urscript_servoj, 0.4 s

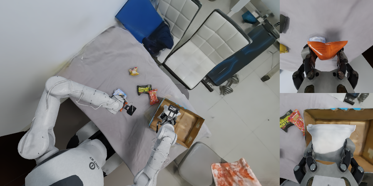R joints -31 -77 50 -67 -55 6 73, 610 -100 145, 46 20 -86, 41 -91 1, 86. L joints 8 -47 7 -100 19 -14 -73, 376 186 90, 0 0 -100, -96 -29 0, 66. Camera 498 86 1146, 5 7 -100, 78 -62 -1
servoj([-0.5389, -1.3456, 0.8711, -1.1666, -0.9604, 0.1043, 1.2825]) # right
rq_move(73) # right
servoj([0.1349, -0.8140, 0.1195, -1.7514, 0.3342, -0.2427, -1.2684]) # left
rq_move(116) # left

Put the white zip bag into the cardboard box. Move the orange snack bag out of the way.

servoj([-0.5205, -1.3853, 0.8015, -0.9334, -0.9336, 0.0460, 1.0948]) # right
rq_move(160) # right
servoj([0.1181, -0.8735, 0.1983, -1.8563, 0.4111, -0.3028, -1.2363]) # left
rq_move(128) # left
